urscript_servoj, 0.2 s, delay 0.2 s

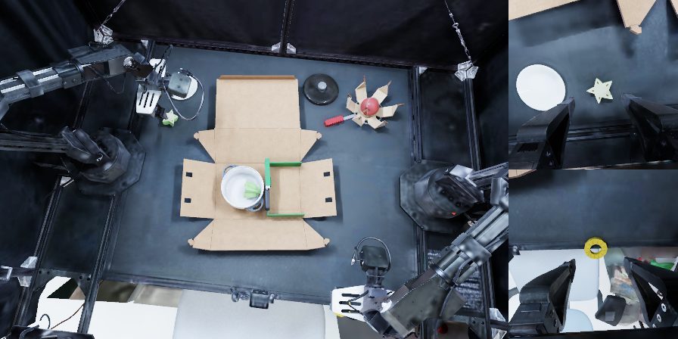R joints 50 9 10 -2 73 139, -288 -214 110, 5 -2 -100, 2 -100 2, 61. L joints 52 -25 51 -9 54 59, 159 307 93, 3 -20 -98, -100 7 -4, 63. Camera -243 30 897, 29 2 -96, 10 -99 1
servoj([0.8772, 0.1571, 0.1714, -0.0313, 1.2780, 2.4342]) # right
rq_move(12) # right
servoj([0.9043, -0.4398, 0.8959, -0.1613, 0.9488, 1.0352]) # left
rq_move(6) # left

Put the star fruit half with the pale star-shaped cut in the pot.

servoj([0.9004, 0.2350, 0.1601, -0.0160, 1.1947, 2.4732]) # right
rq_move(9) # right
servoj([0.9134, -0.4241, 0.9084, -0.1701, 0.9550, 1.0433]) # left
rq_move(0) # left
